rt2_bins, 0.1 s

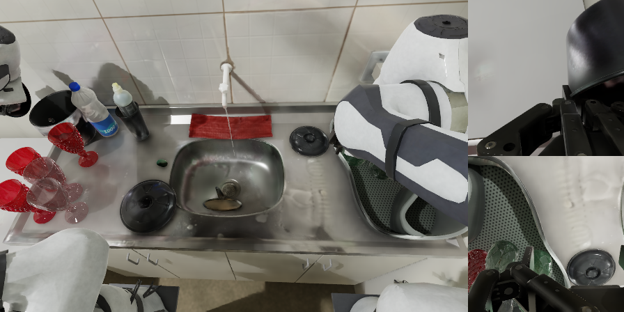R 352 -249 381, 9 -2 -100, 25 97 0, 88. L 543 812 357, 3 65 -76, 100 -7 -3, 8. Camera 2 -1 914, 55 8 -83, 4 -100 -7

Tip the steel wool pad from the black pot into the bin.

0 128 128 128 128 128 128 0 128 130 134 113 127 128 254
